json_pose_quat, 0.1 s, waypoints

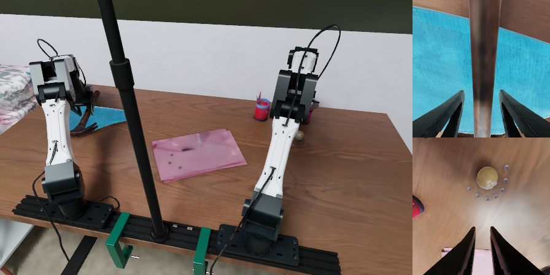R 477 -338 99, -1 1 -100, -86 -52 0, 22. L 469 509 31, 15 4 -99, 27 -96 1, 49. Camera -356 -195 655, 76 16 -63, 20 -98 0
{"right": {"position": [0.477, -0.338, 0.099], "rotation": [0.002, -0.871, 0.491, 0.006], "gripper": 0.022}, "left": {"position": [0.469, 0.509, 0.031], "rotation": [0.008, -0.987, -0.139, -0.078], "gripper": 0.049}}

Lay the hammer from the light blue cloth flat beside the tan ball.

{"right": {"position": [0.477, -0.339, 0.099], "rotation": [0.001, -0.873, 0.488, 0.002]}, "left": {"position": [0.469, 0.509, 0.030], "rotation": [0.006, -0.987, -0.138, -0.077], "gripper": 0.000}}
